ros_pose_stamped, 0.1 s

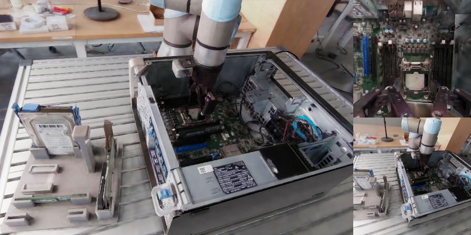R 336 -48 55, -1 0 -100, -100 1 1, 67. Camera 740 -303 492, -63 30 -72, 31 94 12
pose: {position: {x: 0.3356, y: -0.0475, z: 0.0552}, orientation: {x: 0.705, y: -0.709, z: -0.003, w: 0.003}}
gripper: {position: 0.0670}

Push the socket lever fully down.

pose: {position: {x: 0.3349, y: -0.0448, z: 0.0492}, orientation: {x: 0.705, y: -0.709, z: -0.005, w: 0.004}}
gripper: {position: 0.0661}
